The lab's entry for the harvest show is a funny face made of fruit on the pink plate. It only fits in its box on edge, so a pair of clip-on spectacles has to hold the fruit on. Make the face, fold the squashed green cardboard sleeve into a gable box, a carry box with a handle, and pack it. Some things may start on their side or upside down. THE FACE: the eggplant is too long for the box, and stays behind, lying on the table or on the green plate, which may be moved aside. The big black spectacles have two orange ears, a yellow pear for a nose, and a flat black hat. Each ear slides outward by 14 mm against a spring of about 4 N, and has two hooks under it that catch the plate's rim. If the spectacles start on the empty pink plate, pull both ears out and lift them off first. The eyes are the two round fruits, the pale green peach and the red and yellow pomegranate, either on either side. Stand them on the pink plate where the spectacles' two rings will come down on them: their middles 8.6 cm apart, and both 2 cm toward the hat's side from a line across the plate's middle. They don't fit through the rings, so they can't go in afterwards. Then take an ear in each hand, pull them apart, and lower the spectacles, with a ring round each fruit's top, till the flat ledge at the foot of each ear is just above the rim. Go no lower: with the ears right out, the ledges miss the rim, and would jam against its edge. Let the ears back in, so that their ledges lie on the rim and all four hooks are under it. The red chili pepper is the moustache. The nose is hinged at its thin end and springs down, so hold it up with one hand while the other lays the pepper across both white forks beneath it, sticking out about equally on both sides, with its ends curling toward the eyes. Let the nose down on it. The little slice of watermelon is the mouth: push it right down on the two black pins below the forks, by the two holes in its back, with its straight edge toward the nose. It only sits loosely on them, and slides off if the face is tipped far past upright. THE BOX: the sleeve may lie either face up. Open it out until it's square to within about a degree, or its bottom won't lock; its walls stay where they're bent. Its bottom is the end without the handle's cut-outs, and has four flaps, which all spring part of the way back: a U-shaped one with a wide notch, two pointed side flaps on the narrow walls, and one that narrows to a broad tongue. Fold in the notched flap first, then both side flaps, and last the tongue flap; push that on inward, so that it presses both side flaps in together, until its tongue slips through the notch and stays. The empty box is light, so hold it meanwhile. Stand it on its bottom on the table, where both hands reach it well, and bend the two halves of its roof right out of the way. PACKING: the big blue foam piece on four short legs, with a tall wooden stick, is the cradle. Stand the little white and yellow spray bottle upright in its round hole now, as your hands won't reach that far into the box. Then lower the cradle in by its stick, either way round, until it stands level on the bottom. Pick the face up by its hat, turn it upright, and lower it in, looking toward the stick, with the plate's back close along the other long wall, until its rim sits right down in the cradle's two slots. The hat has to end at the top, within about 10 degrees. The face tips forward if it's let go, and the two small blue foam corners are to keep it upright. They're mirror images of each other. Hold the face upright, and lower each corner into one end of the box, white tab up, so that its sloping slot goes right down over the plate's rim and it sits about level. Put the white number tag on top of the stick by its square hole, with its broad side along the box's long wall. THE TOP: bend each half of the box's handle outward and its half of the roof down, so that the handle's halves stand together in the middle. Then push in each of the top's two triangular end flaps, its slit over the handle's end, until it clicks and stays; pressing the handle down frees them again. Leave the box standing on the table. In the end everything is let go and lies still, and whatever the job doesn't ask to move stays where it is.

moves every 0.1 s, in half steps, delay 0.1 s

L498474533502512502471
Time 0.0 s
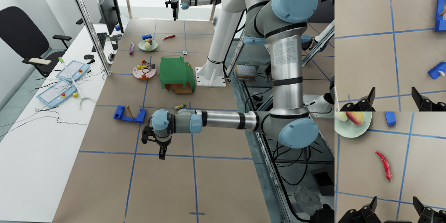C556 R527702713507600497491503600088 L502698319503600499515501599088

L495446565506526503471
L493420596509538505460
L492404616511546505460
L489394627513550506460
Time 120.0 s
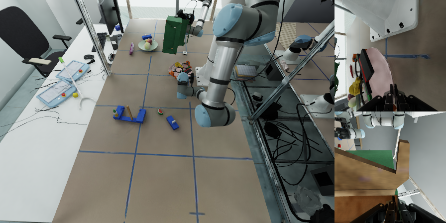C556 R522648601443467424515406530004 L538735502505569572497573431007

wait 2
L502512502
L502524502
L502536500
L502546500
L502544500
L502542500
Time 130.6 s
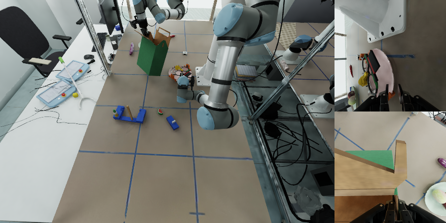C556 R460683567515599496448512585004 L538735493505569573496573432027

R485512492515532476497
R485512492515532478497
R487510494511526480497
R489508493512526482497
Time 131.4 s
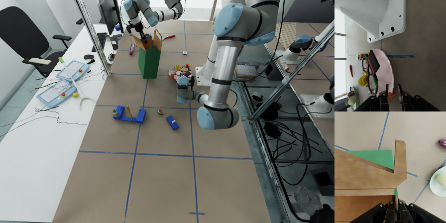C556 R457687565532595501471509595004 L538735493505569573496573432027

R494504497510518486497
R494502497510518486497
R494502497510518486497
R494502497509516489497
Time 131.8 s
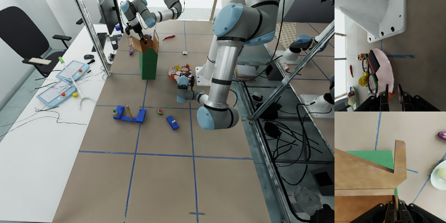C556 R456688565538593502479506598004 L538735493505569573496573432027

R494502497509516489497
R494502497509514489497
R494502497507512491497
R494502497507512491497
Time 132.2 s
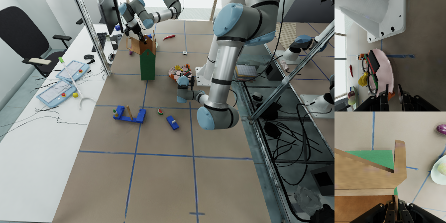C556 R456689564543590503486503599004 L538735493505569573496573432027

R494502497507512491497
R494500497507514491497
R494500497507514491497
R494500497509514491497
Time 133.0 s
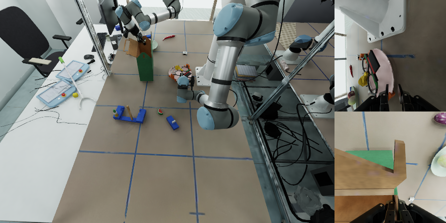C556 R455690564550587504496497600004 L538735493505569573496573432027

R498498498501506496497
R498496498
R498496498
R498496500
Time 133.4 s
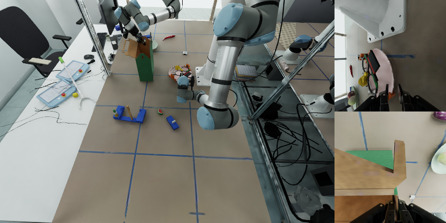C556 R455690564552585504499496600004 L538735493505569573496573432027

R498496500
R498496500
R498496500
R498496500
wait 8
R500504500
R500506500
R500508500
R500510500
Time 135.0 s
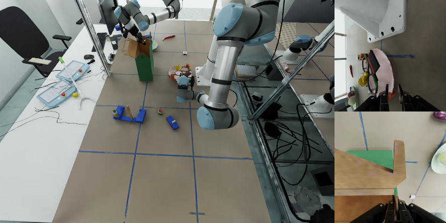C556 R454689563552585503500496600004 L538735493505569573496573432027

R500512500
R502512500
R502512500
R504512499
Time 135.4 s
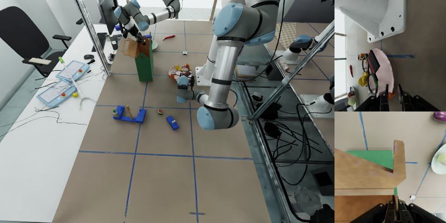C556 R454690563552586503500496600004 L538735493505569573496573432027

R504514499
R504514501
R504516501
R504516501
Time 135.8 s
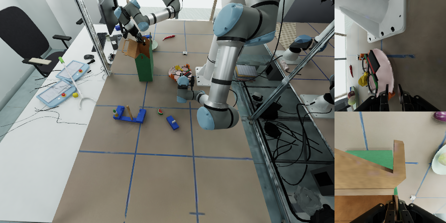C556 R454691563552586503499497600004 L538735493505569573496573432027

R504516501
R504516501
R504516501
R504516501
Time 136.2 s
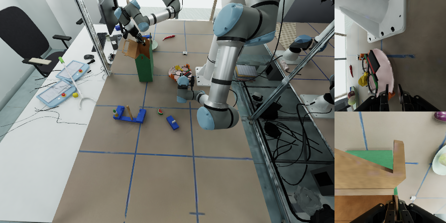C556 R454691563552586503499497600004 L538735493505569573496573432027

R502516502
R502516502
R504516501
R504516501
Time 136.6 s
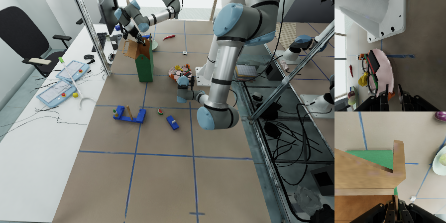C556 R454692563552586503499497600004 L538735493505569573496573432027

R504516501
R504516501
R504516501
R504516501
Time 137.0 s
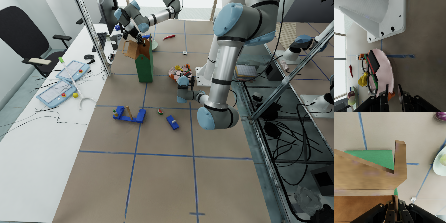C556 R454693563552586503499497600004 L538735493505569573496573432027

R504516501
R500500500
hold
R500498500
R502496502
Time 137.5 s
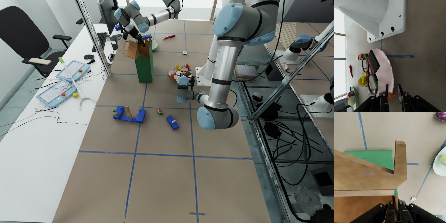C556 R453693563552586503500496600004 L538735493505569573496573432027

R502496502
R500496502
R500496502
hold
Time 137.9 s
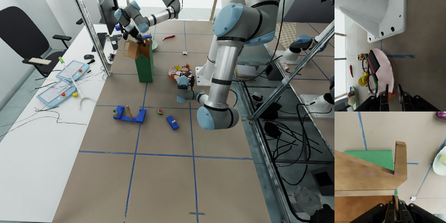C556 R454693563552585503500496600004 L538735493505569573496573432027

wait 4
L482458504499488490500
L465414511499476480500
L450374515500464470500
L438350519499456464500
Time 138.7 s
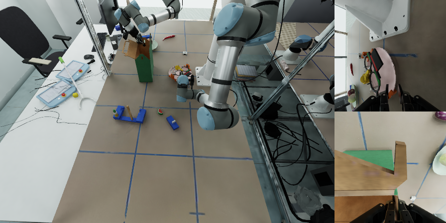C556 R454693563552585503500496600004 L536732494504569573502573431027

L434340519501452460495
L432338519500450458495
L430342520500450458494
L430346522500450458490
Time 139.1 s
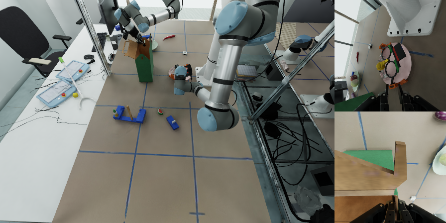C556 R454693563552585503500496600004 L528713496501568573526570434025

L430354522498450458500
L430360522498448458500
L432368519498448456500
L432372519498448456500
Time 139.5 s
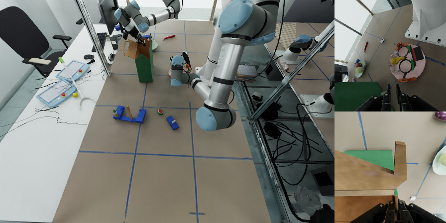C556 R454693563552585503500496600004 L519696498498569573551563442017

L432380519498448456500
L434386519498448458500
L434394519498448458500
L436400519498448458500
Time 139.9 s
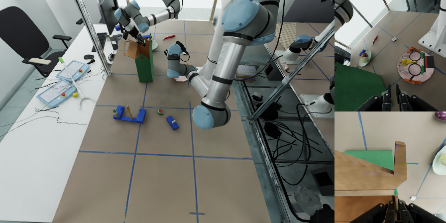C556 R454693563552585503500496600004 L510680501494570571576549457017

L436406519498448458500
L436412519498448458500
L438418519498448458500
L438424519496450458500
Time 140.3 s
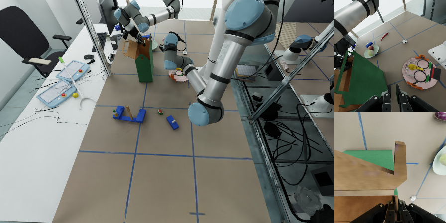C556 R454693563552585503500496600004 L502669503492572569591534475017

L440430518496450458495
L442436518496450456495
L442444516496448456494
L442448516494448456490
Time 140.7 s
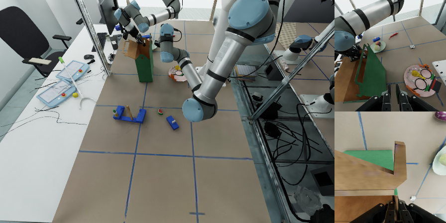C556 R454693563552585503500496600004 L496662505491574566598519492015

L442452516494448456500
L444456516494448458500
L448462515495450460500
L451468513495452462500
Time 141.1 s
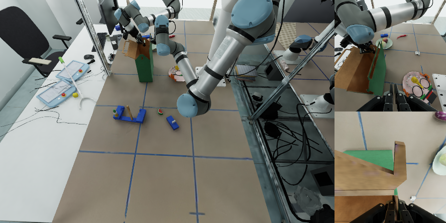C556 R454693563552585503500496600004 L488655507491578562599499516007

L459474512496460468500
L459478510494460469500
L459480512494460469500
L465484509494466473500
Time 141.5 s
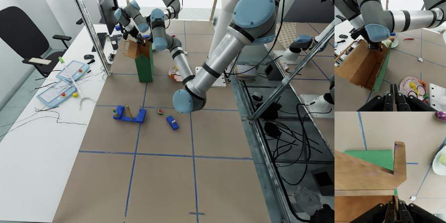C556 R454693563552585503500496600004 L484653508491580559594488531007

L465486509494464471500
L463486511494462469500
L469490508494468475500
L467490509494464471500
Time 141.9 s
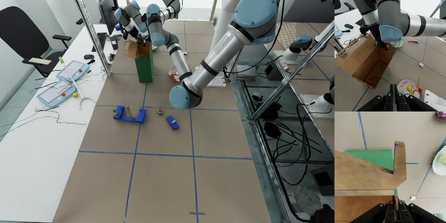C556 R454693563552585503500496600004 L480651510492583555586478545007

L463490511494460469500
L471492508494468475500
L467494509492464473500
L465494509492460469500
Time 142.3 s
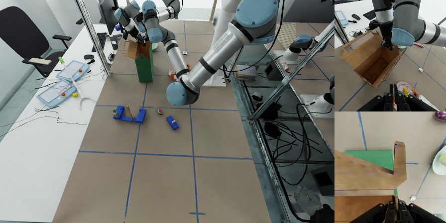C556 R454693563552585503500496600004 L476650511494585552575469558007

L463496511491456467500
L461496511491454465500
L467498511492462471500
L469500508492464471500
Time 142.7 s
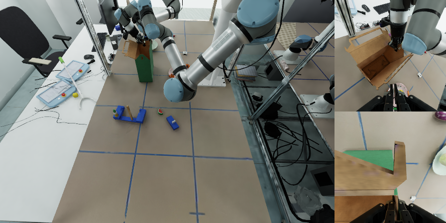C556 R454693563552585503500496600004 L471650512497587549560463571007

L471500508492466473500
L473502508493466475500
L475502507491468475495
L475502507491468477495
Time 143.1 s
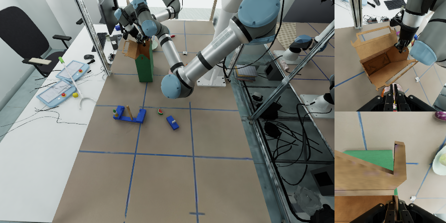C556 R454693563552585503500496600004 L468650513500589545544459580007

L477502507491470479495
L479502507493474481493
L480502505494476483500
L482504504494478483500
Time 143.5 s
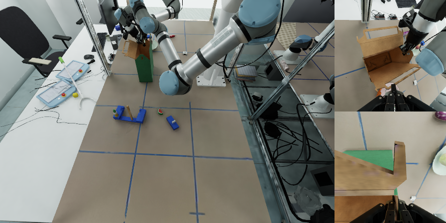C556 R454693563552585503500496600004 L465651513503591542530459586002

L484504504494480485500
L484502504496480486500
L486502504496482488500
L488502504496484488500
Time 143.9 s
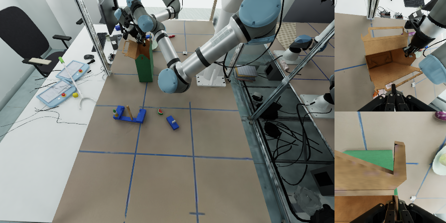C556 R454693563552585503500496600004 L463651514505591541520459589000

L490502503497486490500
L490500503497488490500
L490500503497490492500
L492500503497490492500
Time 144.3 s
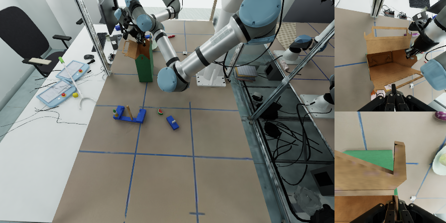C556 R454693563552585503500496600004 L462652514507592540513460591000

L492500503497490492500
L492502503497490492500
L492502503497490492500
L492502503497490492500
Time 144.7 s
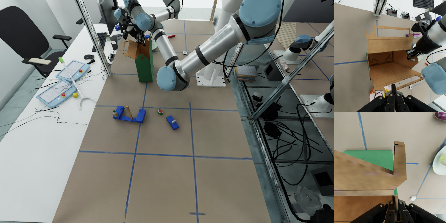C556 R454693563552585503500496600004 L461652515508592539508461592000

L492500503497490492500
L492500503497490492500
L492500503497490492500
L492500501497490494500
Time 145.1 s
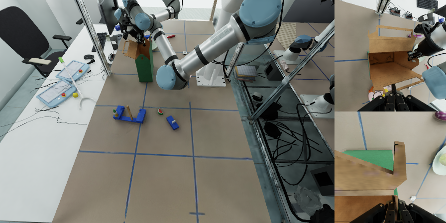C556 R454693563552585503500496600004 L460652515509592538503462592000

L494500501497492496500
L496500501
hold
hold
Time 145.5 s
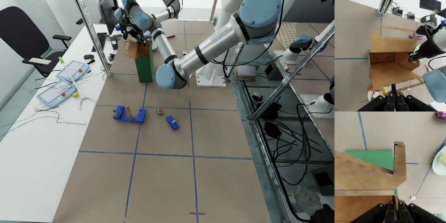C556 R454693563552585503500496600004 L460653515510592537499463593000

hold
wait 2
L500510502
L502522502
L504534501
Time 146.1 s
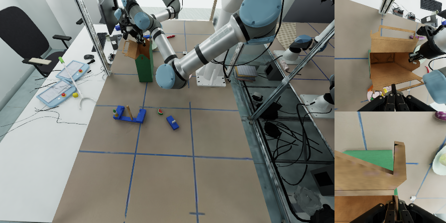C556 R454693563552585503500496600004 L459653515510592537498463593000

L506546501500502500500
L508552499
L508554499
L508554501500504500500
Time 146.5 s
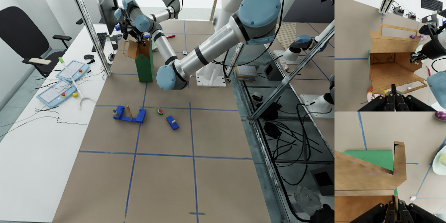C556 R454693563552585503500496600004 L460657515510592537499463593000

L506546501
L512544500
L516544500
L520544499
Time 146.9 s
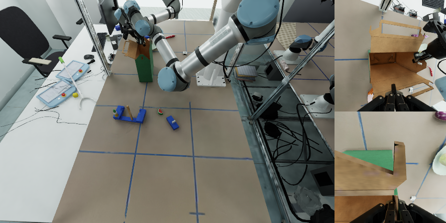C556 R454693563552585503500496600004 L461663516510592537500463593000

L524546499
L526546500
L526546500
L524540501
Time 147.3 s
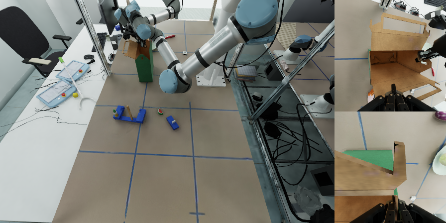C556 R454693563552585503500496600004 L463667515510592537500463593000

L528532500
L534526499
L542524500
L546522500
